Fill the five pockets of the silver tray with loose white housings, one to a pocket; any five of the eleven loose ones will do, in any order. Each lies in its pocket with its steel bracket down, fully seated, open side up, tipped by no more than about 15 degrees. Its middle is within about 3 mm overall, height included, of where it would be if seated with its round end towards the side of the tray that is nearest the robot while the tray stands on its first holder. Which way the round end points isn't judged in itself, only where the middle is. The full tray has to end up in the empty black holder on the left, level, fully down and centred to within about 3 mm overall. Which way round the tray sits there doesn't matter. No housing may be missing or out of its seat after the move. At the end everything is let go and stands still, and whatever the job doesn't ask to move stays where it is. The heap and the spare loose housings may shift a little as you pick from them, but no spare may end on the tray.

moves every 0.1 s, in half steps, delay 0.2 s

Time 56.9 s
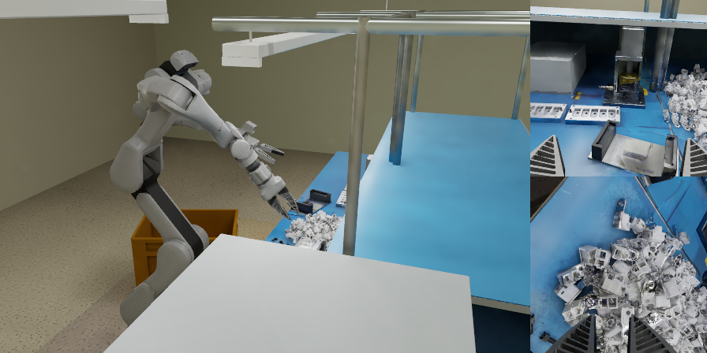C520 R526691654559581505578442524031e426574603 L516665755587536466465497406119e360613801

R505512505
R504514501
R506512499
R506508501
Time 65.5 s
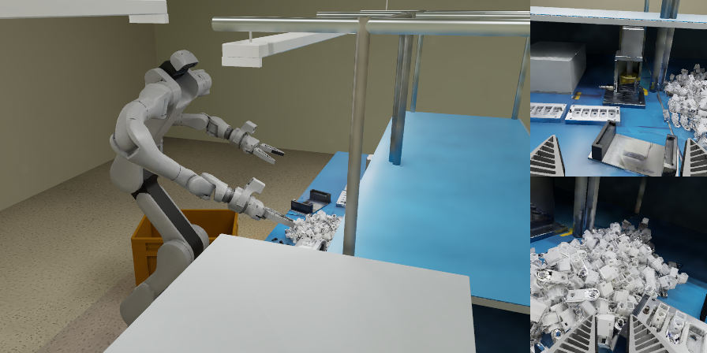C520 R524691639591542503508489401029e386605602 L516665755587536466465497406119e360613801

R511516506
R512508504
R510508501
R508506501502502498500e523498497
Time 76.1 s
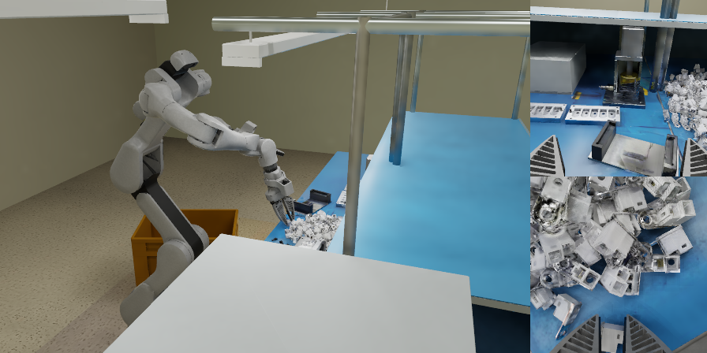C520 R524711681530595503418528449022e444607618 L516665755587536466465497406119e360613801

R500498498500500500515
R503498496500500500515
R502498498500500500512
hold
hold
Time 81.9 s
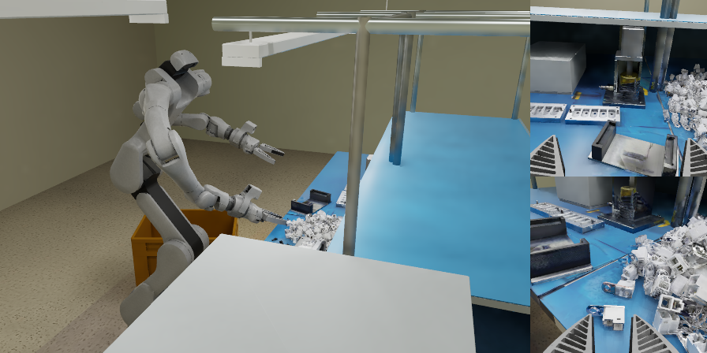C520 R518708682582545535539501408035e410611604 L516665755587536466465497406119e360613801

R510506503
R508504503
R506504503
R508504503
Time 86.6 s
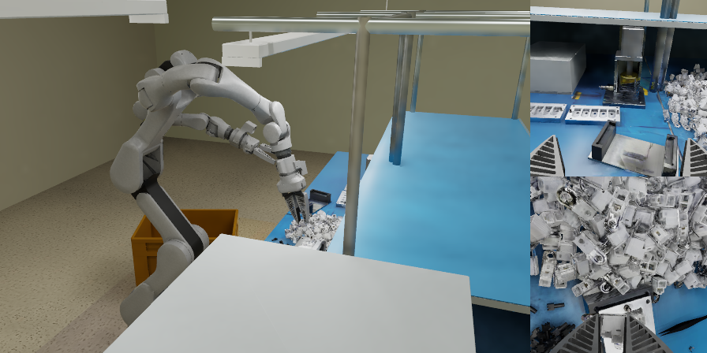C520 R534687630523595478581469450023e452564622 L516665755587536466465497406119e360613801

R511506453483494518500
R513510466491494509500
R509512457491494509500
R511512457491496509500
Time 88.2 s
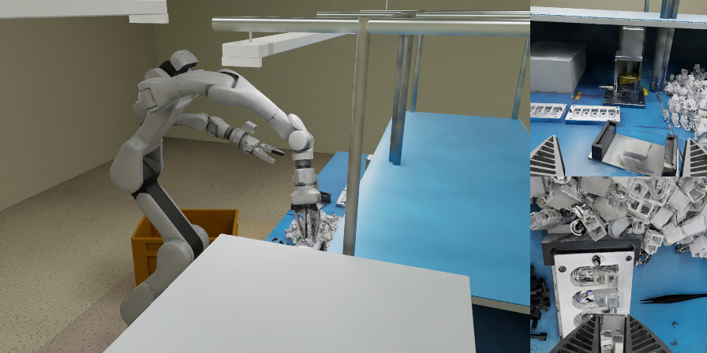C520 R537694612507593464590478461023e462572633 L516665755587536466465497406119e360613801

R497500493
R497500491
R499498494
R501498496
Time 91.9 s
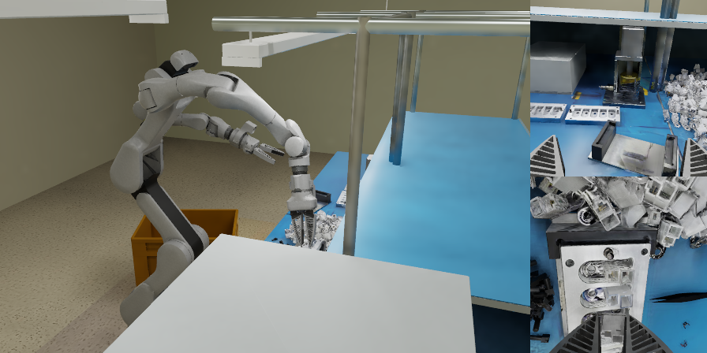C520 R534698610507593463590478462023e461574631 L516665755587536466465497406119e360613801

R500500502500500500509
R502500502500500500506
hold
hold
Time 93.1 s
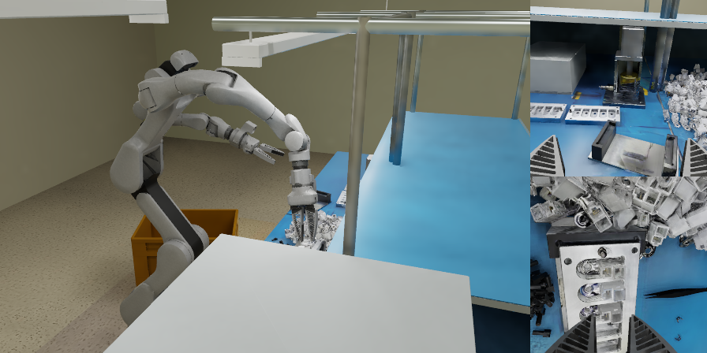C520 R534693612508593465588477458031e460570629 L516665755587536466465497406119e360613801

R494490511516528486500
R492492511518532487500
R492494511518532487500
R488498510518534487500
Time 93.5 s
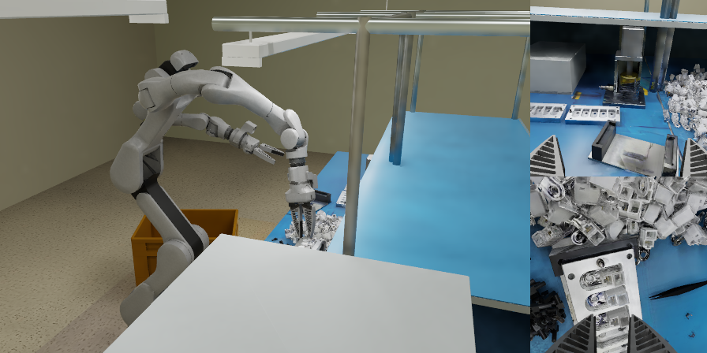C520 R534691615511596473578475442031e457570626 L516665755587536466465497406119e360613801

R486502512520534489500e469526463
R486502512520534491500e469528465
R480508511519534493500
R484506512519534493500
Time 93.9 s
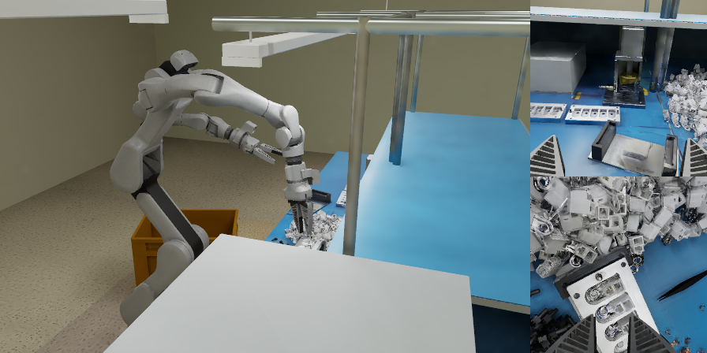C520 R533690619515597483559478422031e452573619 L516665755587536466465497406119e360613801

R486506512521534493500
R486506512521534493500
R488504512521534495500
R491504517521532495500
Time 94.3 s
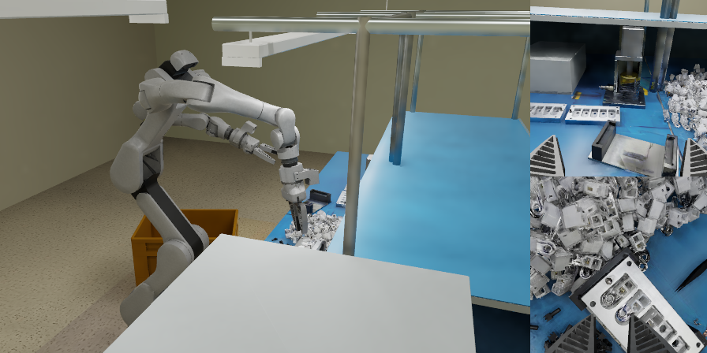C520 R530691623517598494537488408031e446577614 L516665755587536466465497406119e360613801

R496504514521534495500
R494504513523534495500
R494504513523534497500
R494504515521534497500
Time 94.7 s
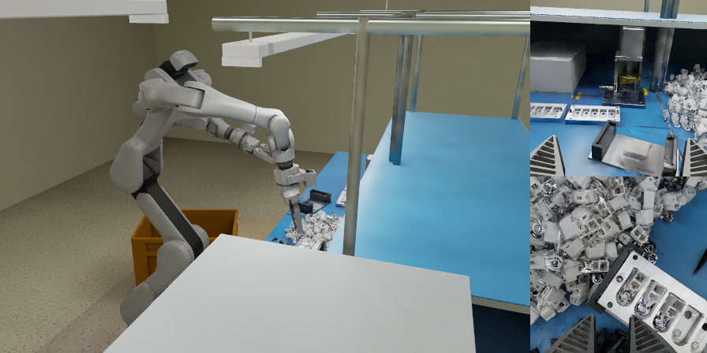C520 R528691627520598506514503401031e440581610 L516665755587536466465497406119e360613801

R496504516521534497500
R493504517522532499500
R494504515524532502500
R494506515524532504500
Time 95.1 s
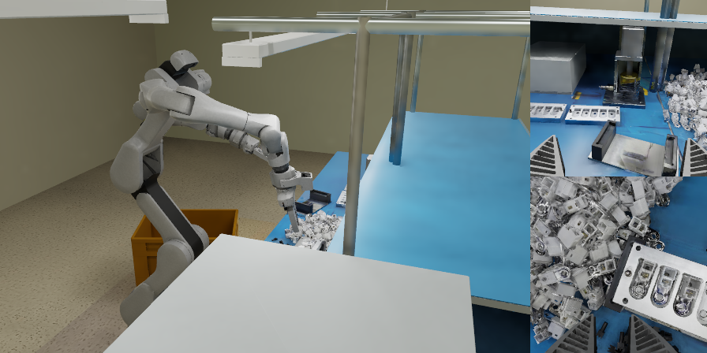C520 R527691632523596516491519402031e434584606 L516665755587536466465497406119e360613801

R492508511522534503500
R490512513521534505500
R485514518523532506500
R485518520525532508500e469532491
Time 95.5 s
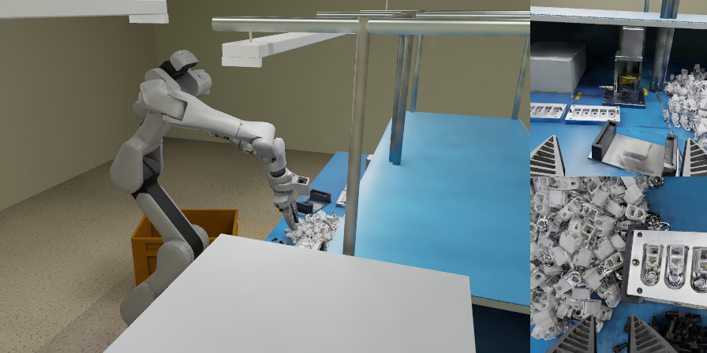C520 R526692636526593527469535412031e429587604 L516665755587536466465497406119e360613801

R483520520525532510500e469534493
R481524521525530512500
R482524524521528509500
R488518512511518506500
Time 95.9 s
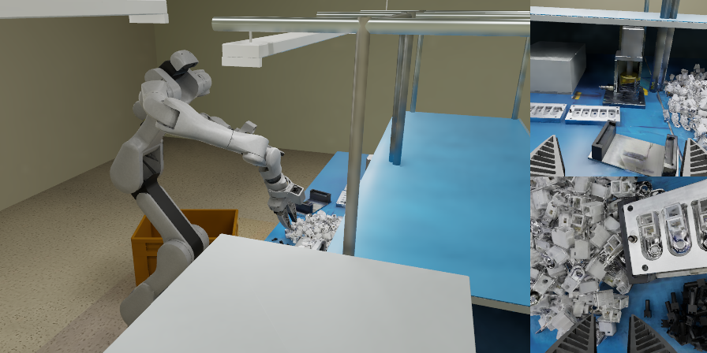C520 R523694643529587539446549431031e423592602 L516665755587536466465497406119e360613801

R491520509505508505500
R499520510
R503522509
R503520507e499522504
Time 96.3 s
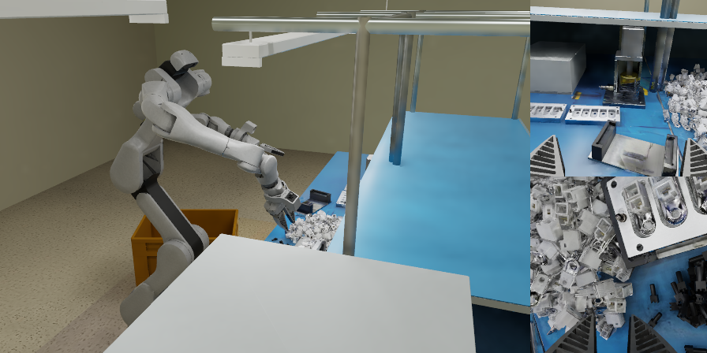C520 R522697646530586542440551438031e421595602 L516665755587536466465497406119e360613801

R502518502e495522503
R492524499
R496518497
R502514498
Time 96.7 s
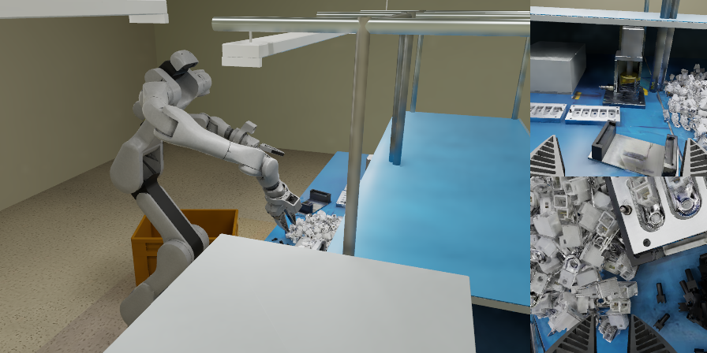C520 R522700648529585543439551439031e422598602 L516665755587536466465497406119e360613801

R502512502500502500500
R502508498
R503504496
R503502496
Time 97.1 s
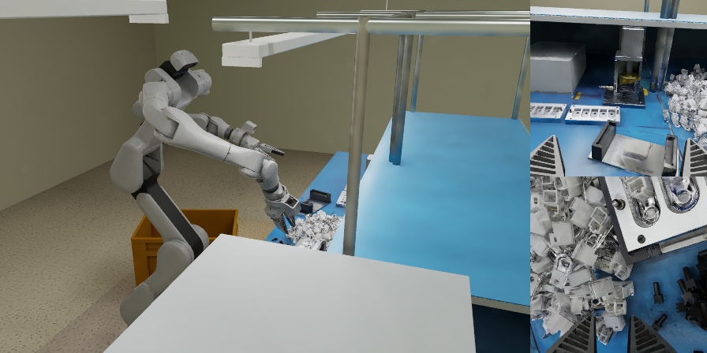C520 R522701649529586543439551440031e422598603 L516665755587536466465497406119e360613801

R503502496
R502502498
R503502496
hold
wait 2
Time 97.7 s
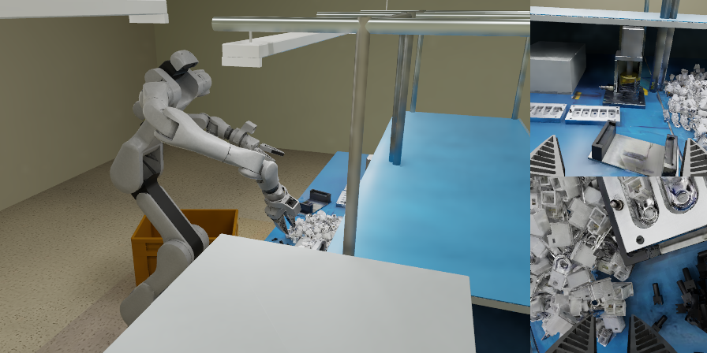C520 R522702648530585543439551440031e422599603 L516665755587536466465497406119e360613801

hold
R502504500
R504508503
R503510505
R502510502
R502510502
R504512503
R503512505e499518504
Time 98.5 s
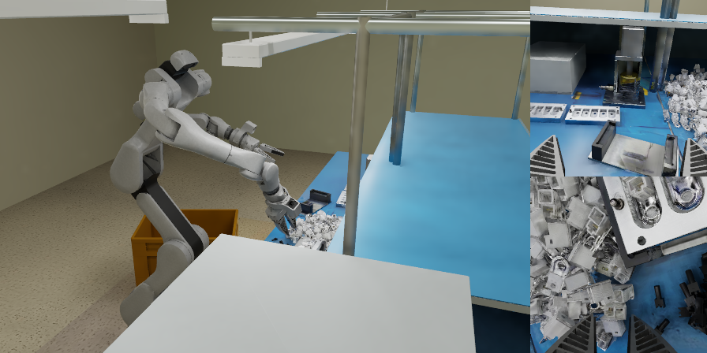C520 R523704649530585543439551440031e423600603 L516665755587536466465497406119e360613801

R502510502e499518504
R491518503
R496514501
R501510504
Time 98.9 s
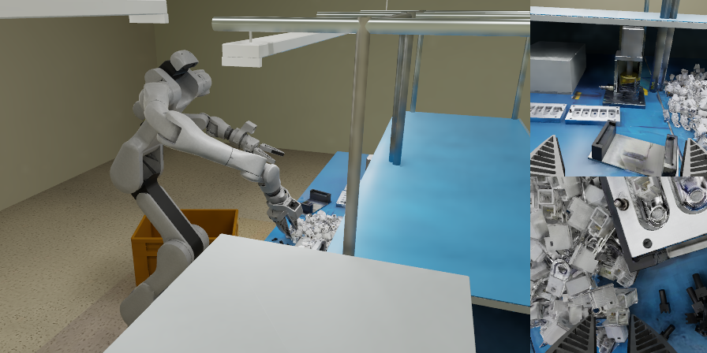C520 R524705650530585543439552440031e423602604 L516665755587536466465497406119e360613801

R504506503
R504506503
R504508503
R503508505e499518504
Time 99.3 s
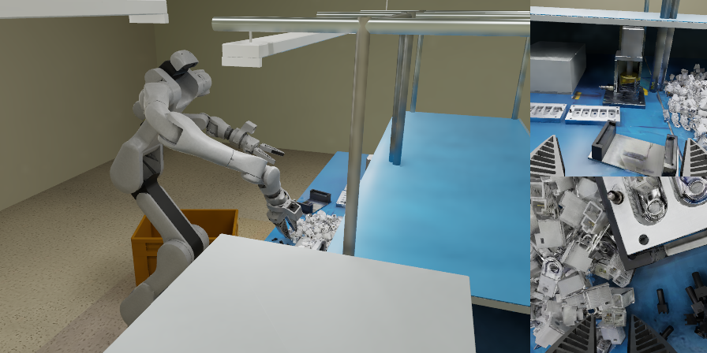C520 R524707651530586543438551440031e424603604 L516665755587536466465497406119e360613801

R501508504e497518504
R493516505
R496508501
hold
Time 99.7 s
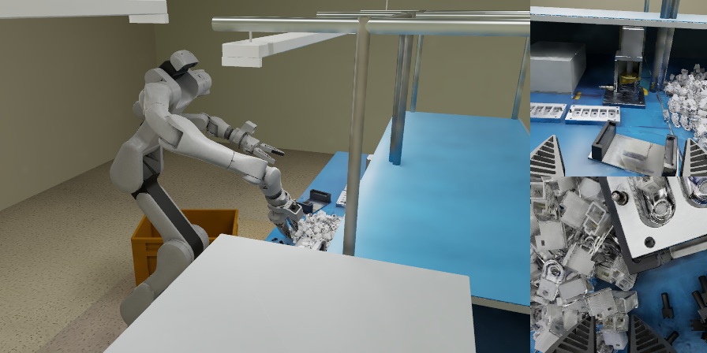C520 R525709651530586542438551440032e424605605 L516665755587536466465497406119e360613801

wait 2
R500500500500500500485
R500500500500500500485
R500500500500500500493
R500500500500500500494
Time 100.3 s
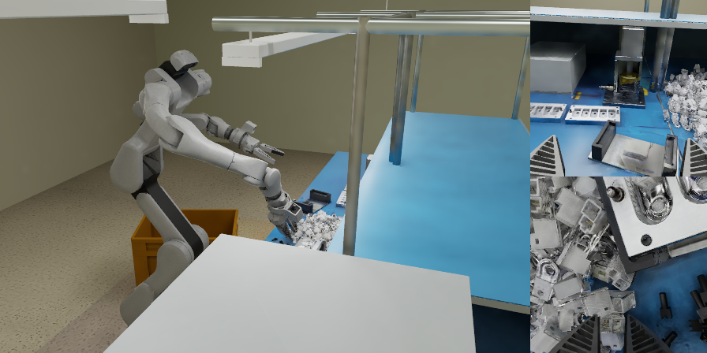C520 R525709651530586542438551440023e424605605 L516665755587536466465497406119e360613801

R500500500500500500494
R503488496498500498504
R507476491
R504468484499500496500
R498464486
R489452478499498496500
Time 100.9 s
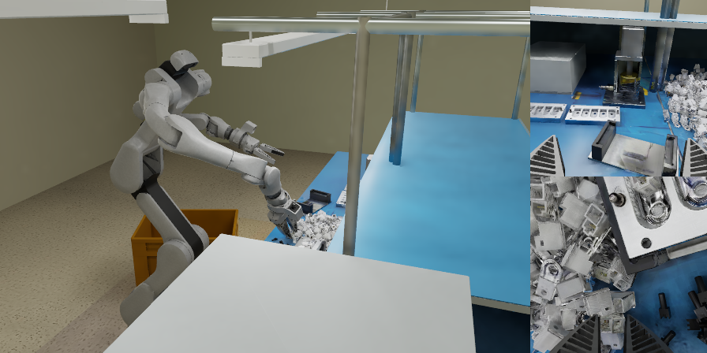C520 R525707650530586542439551440023e423605605 L516665755587536466465497406119e360613801

R482442475496494497500
R469432467491486495500e460482484
R459428461487478490500e452480485
R449452462483474491500
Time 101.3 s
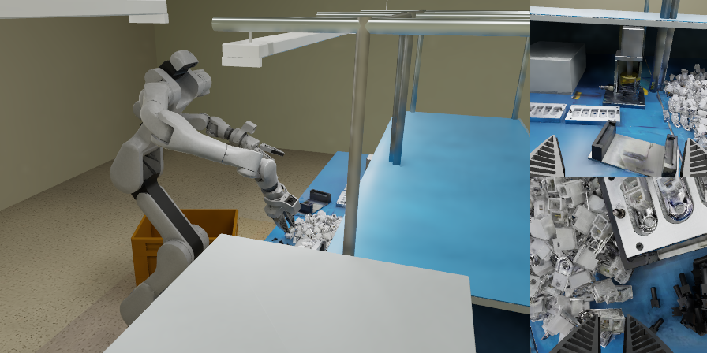C520 R522698646531586541442551437023e418601602 L516665755587536466465497406119e360613801

R463458462481470489500
R480460469482468487500
R484468473482468487500
R489474476481468489500
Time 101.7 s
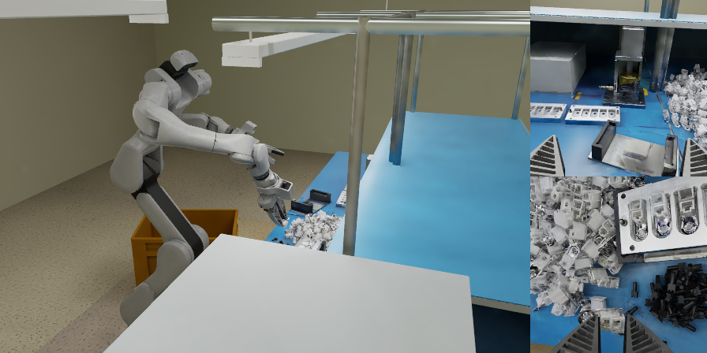C520 R514688638530588536460546421023e412597600 L516665755587536466465497406119e360613801

R489478476483468491500
R495480477483468489500
R497484477481468489500
R497486479481466491500
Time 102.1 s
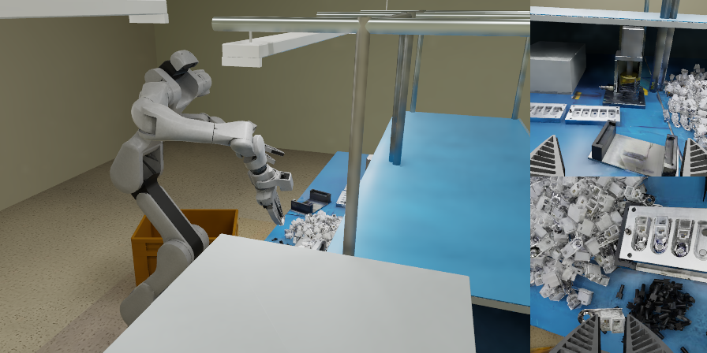C520 R512684631530591530486536408023e412595600 L516665755587536466465497406119e360613801

R501486480483466493500
R505488483483466493500
R507488483481466491500
R509488481481466491500
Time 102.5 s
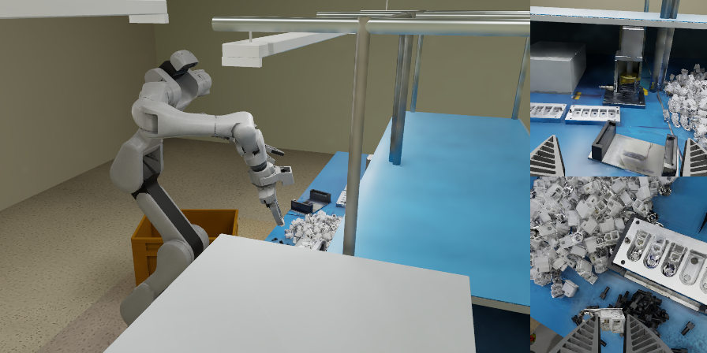C520 R512682625528593525510523403023e414593600 L516665755587536466465497406119e360613801

R511488479483466493500
R513490480483466495500
R515492480483466493500
R521492481483466493500
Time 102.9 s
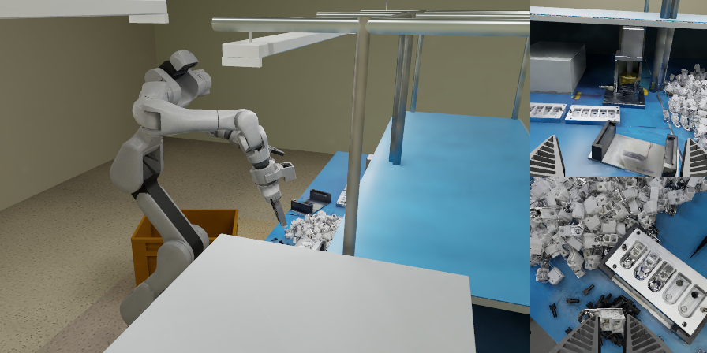C520 R514681620527594519534509406023e415592600 L516665755587536466465497406119e360613801

R521494481483466493500
R525494482483464493500
R525496480483464495500
R528498478483466495500
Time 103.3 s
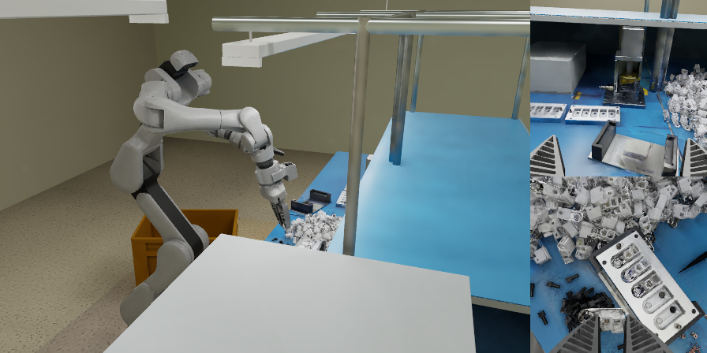C520 R517682614527595513556496417023e416590600 L516665755587536466465497406119e360613801

R530500476483466495500
R530504476484466498500
R530508474484464500500
R535510471482464499500
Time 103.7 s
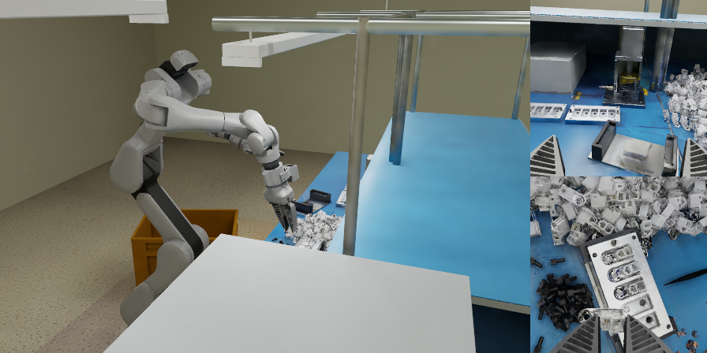C520 R521683609526596507574485434023e419589600 L516665755587536466465497406119e360613801

R539512469484464500500
R539516469488474500500
R532518473492484501500
R521522481496488501500
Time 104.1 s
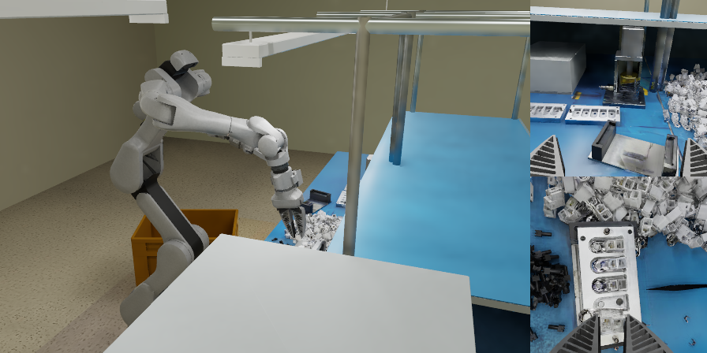C520 R528685602525597502586479453023e423589602 L516665755587536466465497406119e360613801

R517520484496490501500
R507514491498494502500
R498516498
R492518497
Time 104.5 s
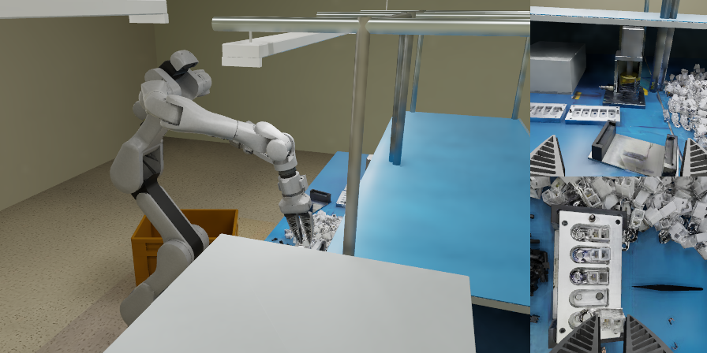C520 R532688598525597501589478461023e428590603 L516665755587536466465497406119e360613801

R490518497
R493514495
R494514497
R494514497
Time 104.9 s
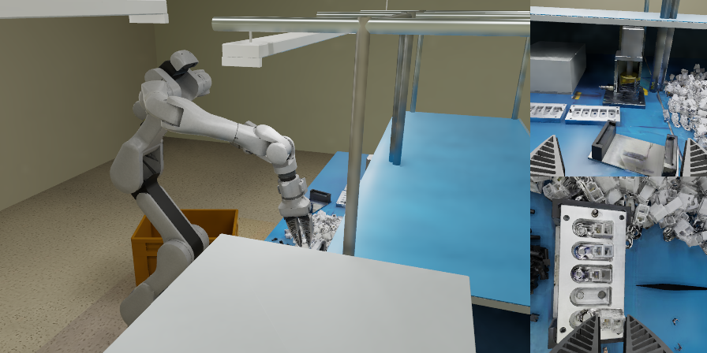C520 R532691597524597501589478461023e428591604 L516665755587536466465497406119e360613801

R493514495
R493512495
R496508497
R498504500e496510499
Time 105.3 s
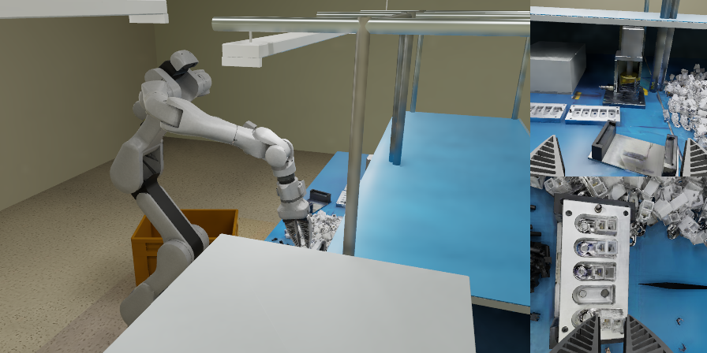C520 R531693597524597501590478461023e427591603 L516665755587536466465497406119e360613801

Re496510499
R493508503
R496504501
hold
